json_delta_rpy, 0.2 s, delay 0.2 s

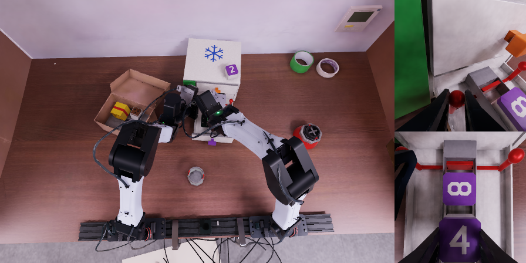R 402 -43 72, 46 -4 -89, -11 -99 -1, 40. L 498 17 56, 70 -62 -36, -58 -78 22, 17. Camera 29 34 894, 36 -1 -93, -2 -100 0

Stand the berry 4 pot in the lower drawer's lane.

{"right": {"position": {"x": 0.1, "y": -0.3, "z": 0.1}, "grip": 0.21}, "left": {"grip": 0.00}}
